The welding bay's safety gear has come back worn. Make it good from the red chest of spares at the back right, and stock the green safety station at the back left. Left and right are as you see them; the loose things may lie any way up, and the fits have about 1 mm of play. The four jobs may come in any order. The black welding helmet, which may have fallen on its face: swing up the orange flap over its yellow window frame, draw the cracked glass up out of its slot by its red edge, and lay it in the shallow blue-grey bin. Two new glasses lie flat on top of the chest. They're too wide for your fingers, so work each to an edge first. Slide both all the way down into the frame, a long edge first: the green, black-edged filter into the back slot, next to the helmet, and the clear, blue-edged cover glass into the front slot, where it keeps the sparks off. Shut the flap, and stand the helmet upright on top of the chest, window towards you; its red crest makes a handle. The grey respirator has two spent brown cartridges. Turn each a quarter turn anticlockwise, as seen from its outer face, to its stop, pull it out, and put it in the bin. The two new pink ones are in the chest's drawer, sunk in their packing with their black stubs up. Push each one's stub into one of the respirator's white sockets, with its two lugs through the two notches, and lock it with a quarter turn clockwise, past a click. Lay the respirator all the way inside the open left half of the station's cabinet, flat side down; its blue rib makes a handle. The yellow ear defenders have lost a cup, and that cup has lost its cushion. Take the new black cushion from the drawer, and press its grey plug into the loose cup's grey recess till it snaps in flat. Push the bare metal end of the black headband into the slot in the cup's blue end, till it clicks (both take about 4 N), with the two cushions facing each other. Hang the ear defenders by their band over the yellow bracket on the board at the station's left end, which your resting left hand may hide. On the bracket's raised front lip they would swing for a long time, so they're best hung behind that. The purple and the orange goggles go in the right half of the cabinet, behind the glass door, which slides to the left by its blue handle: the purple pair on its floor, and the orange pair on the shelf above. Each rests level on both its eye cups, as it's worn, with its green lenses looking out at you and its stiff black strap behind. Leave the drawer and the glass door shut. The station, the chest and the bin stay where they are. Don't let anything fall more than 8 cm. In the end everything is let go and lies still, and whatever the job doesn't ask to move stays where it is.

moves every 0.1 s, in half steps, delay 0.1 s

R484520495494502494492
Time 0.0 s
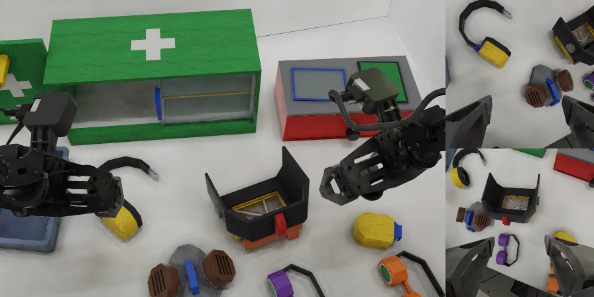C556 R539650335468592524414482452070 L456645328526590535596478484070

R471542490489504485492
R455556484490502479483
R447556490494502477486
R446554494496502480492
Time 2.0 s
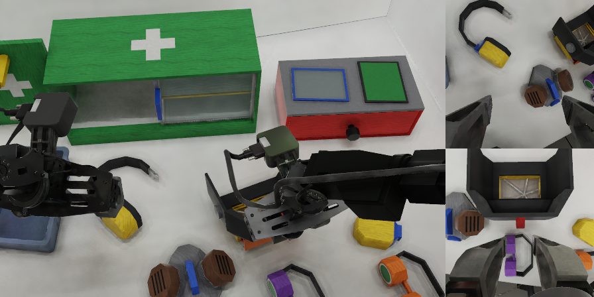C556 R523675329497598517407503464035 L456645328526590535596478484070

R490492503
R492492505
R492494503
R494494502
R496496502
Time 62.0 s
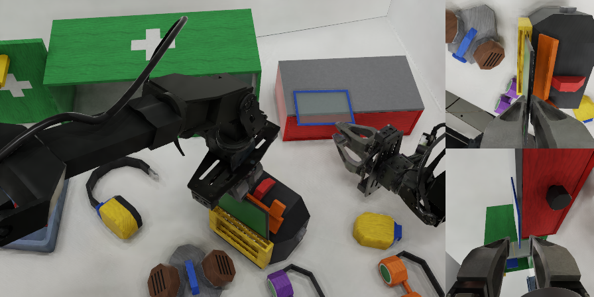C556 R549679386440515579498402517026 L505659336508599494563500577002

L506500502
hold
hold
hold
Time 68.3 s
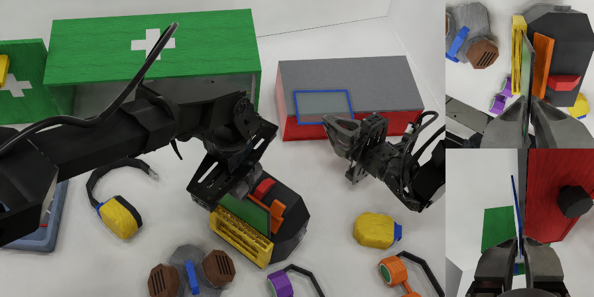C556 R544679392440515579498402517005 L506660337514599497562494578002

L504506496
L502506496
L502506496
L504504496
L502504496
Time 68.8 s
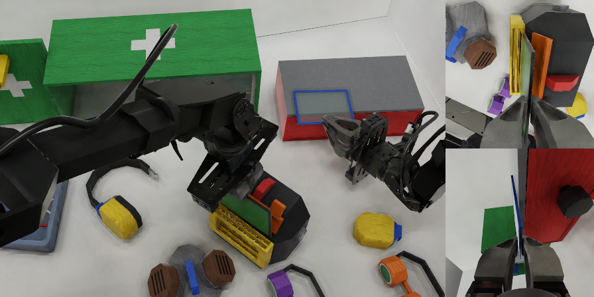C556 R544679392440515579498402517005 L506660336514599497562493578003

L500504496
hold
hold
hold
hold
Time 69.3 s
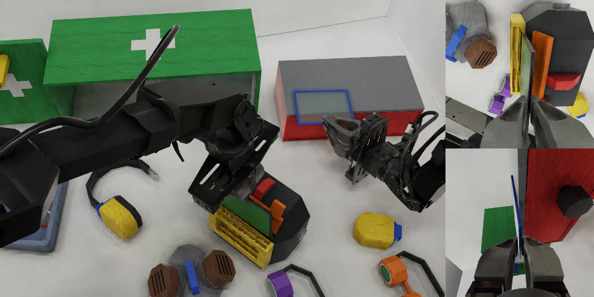C556 R544679392440515579498402517005 L507660336514599497562494578003

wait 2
L500506500498502500498
L500510500498502502498
L498508500
L498508502498500502498
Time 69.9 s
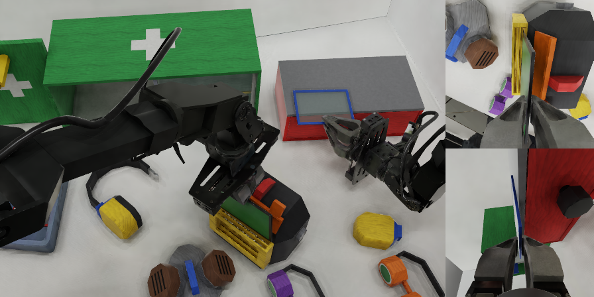C556 R544679392440515579498402517005 L507662336513599496562495578003

L496508502
L496508502
L496504504
L491506507502500498498
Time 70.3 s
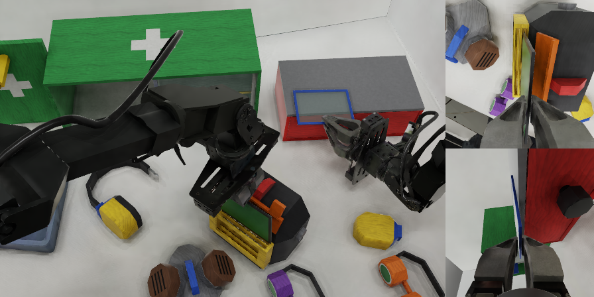C556 R544679392440515579498402517005 L507663336513599495562496578003

L492508505504500498498
L493508508506500500498
L498508506506500502498
L500508502506502504498
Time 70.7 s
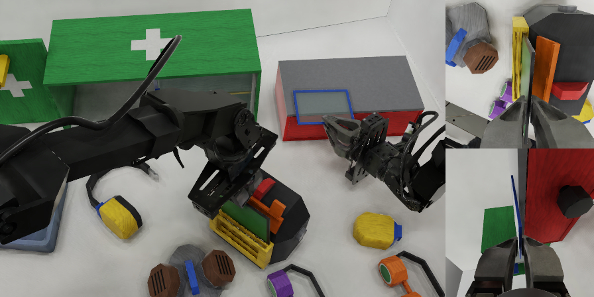C556 R544679392440515579498402517005 L506664336513599497562494578003

L502508498506502504498
L504510500506502506498
L504510498506500506498
L502508498504500504498
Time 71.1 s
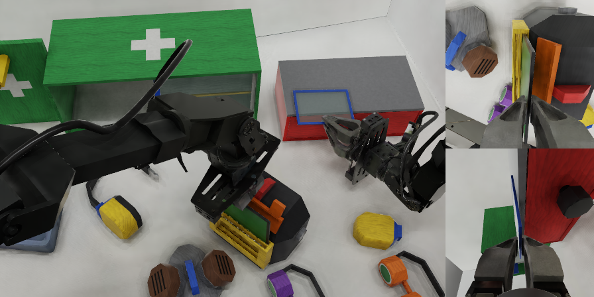C556 R544679392440515579498402517005 L506666336509600500563495578003

L502508500504502504498
L502510498504500504498
L502510498504500504498
L502510500
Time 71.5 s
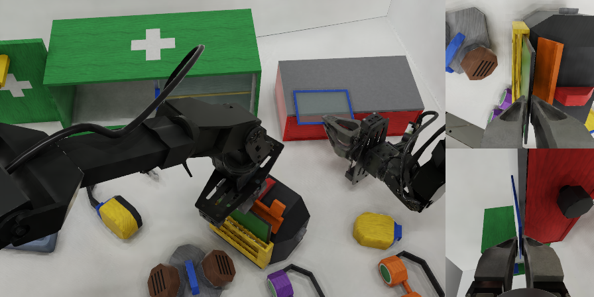C556 R544679392440515579498402517005 L507668335507600502563494578003

L500514500
L500514502
L500510502
L500508500
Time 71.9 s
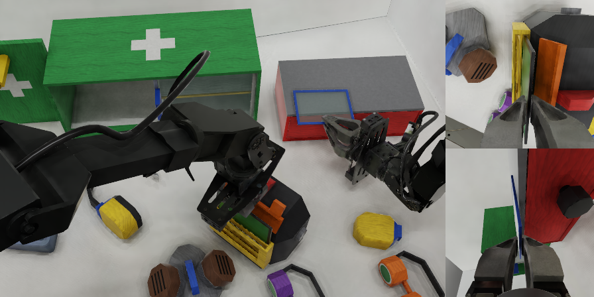C556 R544679392440515579498402517005 L507670335506600502563495578003

L498512500
L500512502
L498510502
L498510500
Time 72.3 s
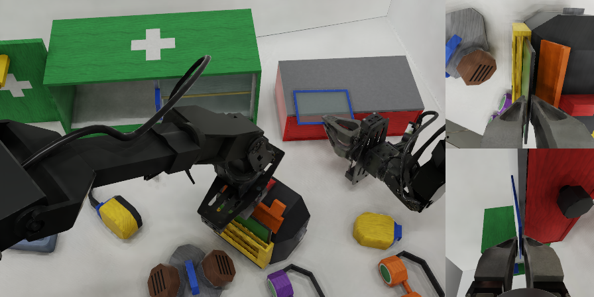C556 R544679392440515579498402517005 L507672335506600502563494578003

L498512502
L498514502
L498510502
L498510500
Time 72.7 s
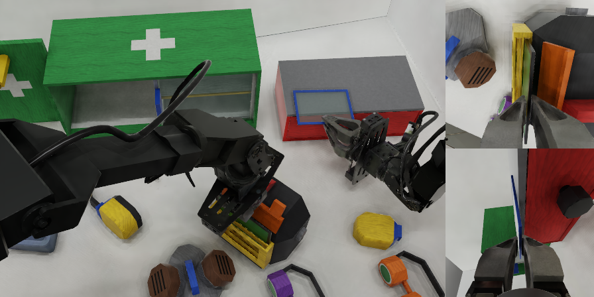C556 R544679392440515579498402517004 L507674335506600502563494578003

L498510502
L498512502
L500510500
L498510502
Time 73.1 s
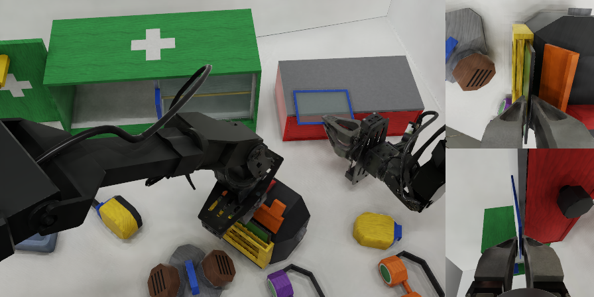C556 R544679392440515579498402517004 L507676335506600502563494578003

L498510502
L498514500
L498510502
L498510502
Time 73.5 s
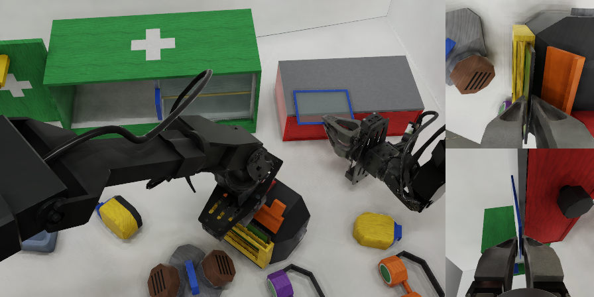C556 R544679392440515579498402517004 L507678335506600502563494578003

L498512502
L498514502
L498510500
L498504502
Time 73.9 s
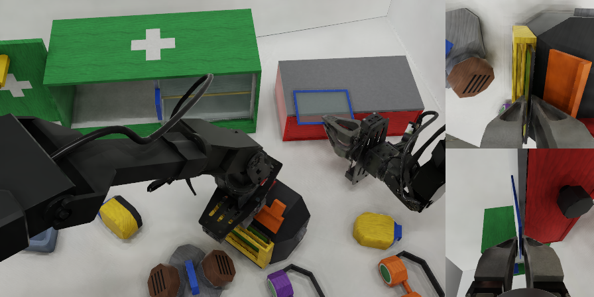C556 R544679392440515579498402517004 L507680335506600502562494578003

hold
hold
hold
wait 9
L500498502500500500514
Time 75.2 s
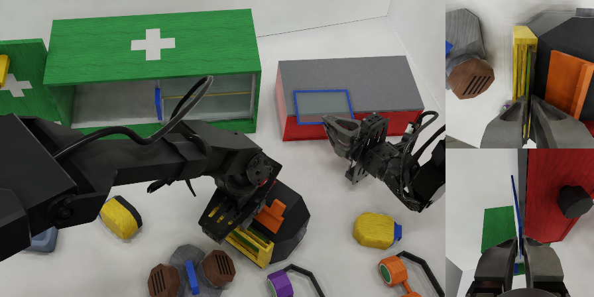C556 R544679392440515579498402517004 L507680335506600502563494578003

L500498502498500500508
L500498500498500500505
hold
L502498506
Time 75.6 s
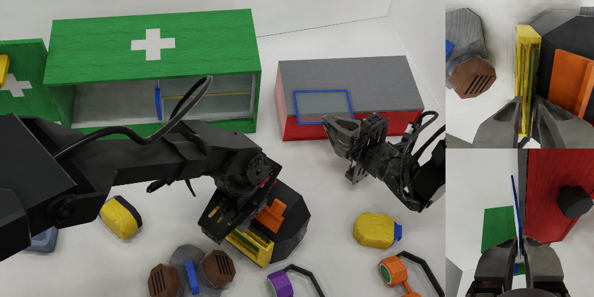C556 R544679392440515579498402517004 L507680335506600501563495577011

L500498504
L502498504
hold
L502482502
L502464500
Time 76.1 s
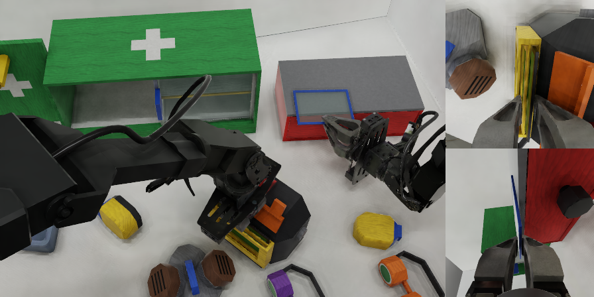C556 R544679392440515579498402517004 L507680335506600501563496578011

R500480498 L502442498
R502460498 L502426498
R497446488504494498496 L498424506491482493500
R496444474504488498497 L493426515479462488500
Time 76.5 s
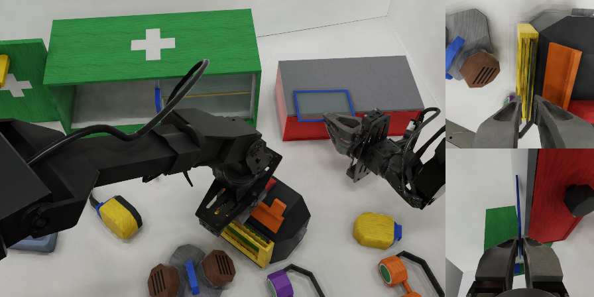C556 R544676392440517578497402519003 L507670334506600499562497579011

R483436440510470497498 L486436527461440483500
R475432412514454495498 L485444533450428478500
R468432391521442494498 L485448535440426473507
R465432381525438492498 L487454533436428469507
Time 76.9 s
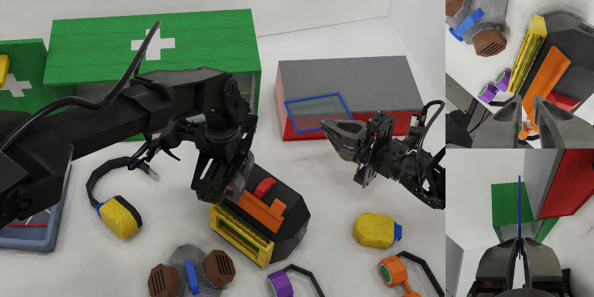C556 R539667377423516562490401514003 L504660339522595477527517595013

R462434377531432490498 L490456531432432467507
R460434374537428489498 L489454533431436462500
R450436390543428489498 L489452533427442458505
R443436405547430492498 L489448535427446454500
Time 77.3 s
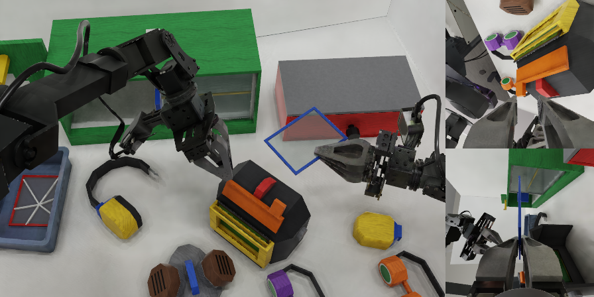C556 R531658354405515528481402490003 L501653345554572456498553585020

R425436430544438495498 L491448535426452450505
R413436453542448501498 L489448535426456446500
R426446472534462505498 L492456531439466453500
R443456483528472506498 L492462525453474462500
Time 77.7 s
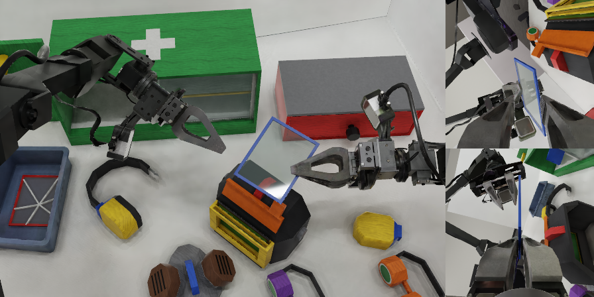C556 R518649341401515498486408464003 L499645352582531453500583556024

R472470500518486505498 L499478510472486478500
R489478507512494505498 L502490500485494491500
R497484508510498505498 L502496496490498497500
R499484510508500505498 L502498494492498499500
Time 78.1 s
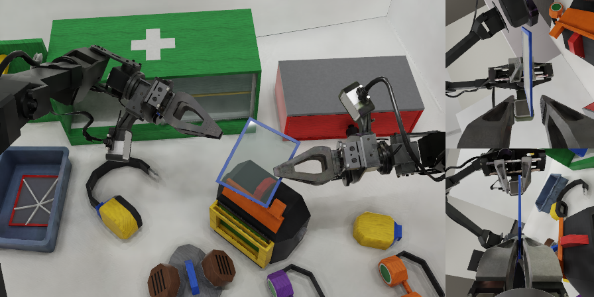C556 R515648340401515493489409459003 L498642354587519455505588548024

R499484510508500505498 L500498494492498499500
R499484508508500505498 L500500494492498499500
R499488508506500504498
R500492506
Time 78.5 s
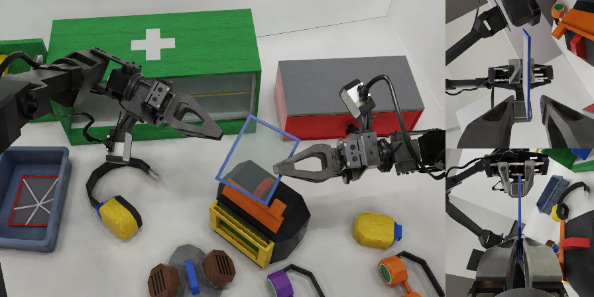C556 R515646340401514493491410457003 L499642353588518455505589545024

R500496504
hold
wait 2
L512500495502498504500
L521502492505496508500
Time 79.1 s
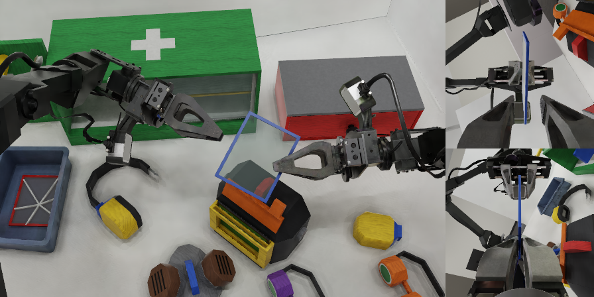C556 R515646341401513493491411456003 L499642353588518456505590544024

L527502488505498508500
L527494488508500507500
L523494490506500504500
L519494489
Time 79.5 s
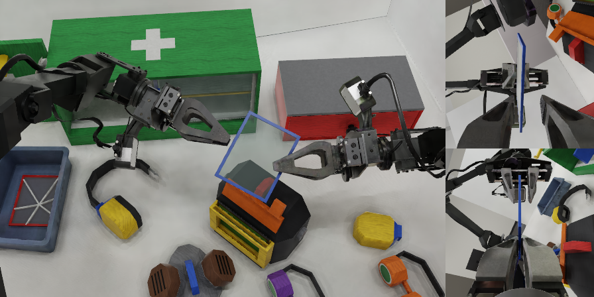C556 R515646341401513493491411456003 L502644352588522458499589546024

L517494491
L519494489
L521496490
L517494491
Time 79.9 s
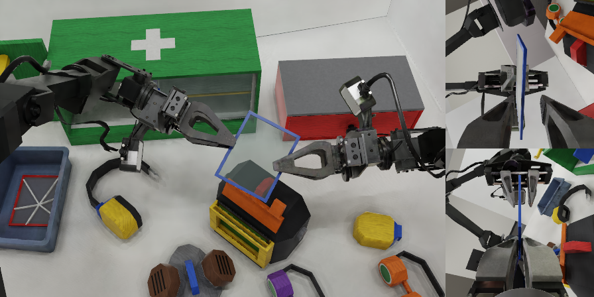C556 R515646341401513493491411456003 L504644351588523458499589546024

L513492493
L508492497
L506492494
L506492496
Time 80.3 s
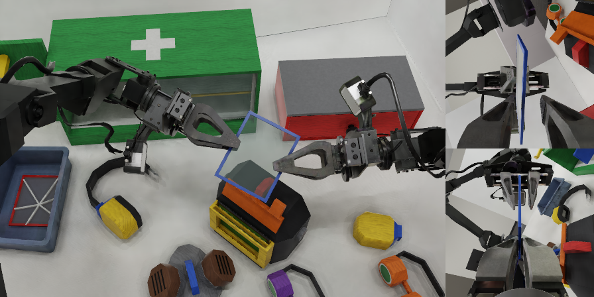C556 R515646341401513493491411456003 L505644350588523458499589546024

L506494496
L504496498
L500496500502500498476
L500500500500500498476
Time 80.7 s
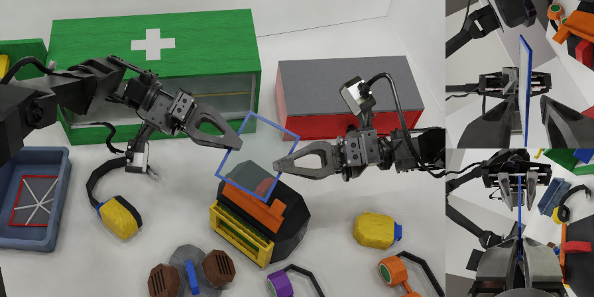C556 R515646341401513493491411456003 L506643350588523458499588547013

L500500500500500500488
hold
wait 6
R500502500500500500520
R500502500500500500520
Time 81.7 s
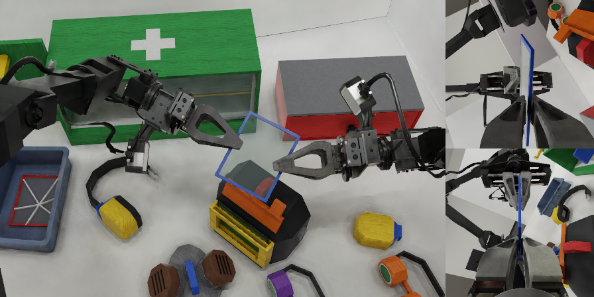C556 R515646341401513494491411456007 L506643350588523458499588547003

R502500500500500500514
hold
R522500504
R544498505
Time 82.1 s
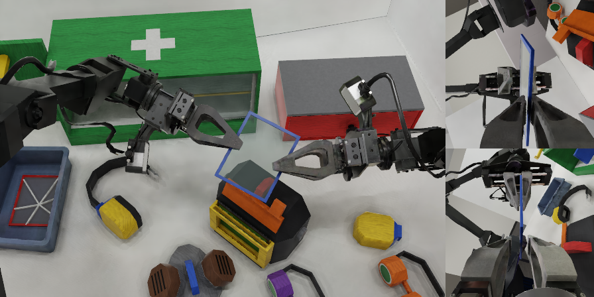C556 R515646341401513493491411456021 L506643350588523458499588547003

R564500507496506500500 L474492500517502509498
R569502509494510500500 L446488498536502521498
R556508504488512499500 L428484494559512535498
R542512499486512499500 L423486490573520544498
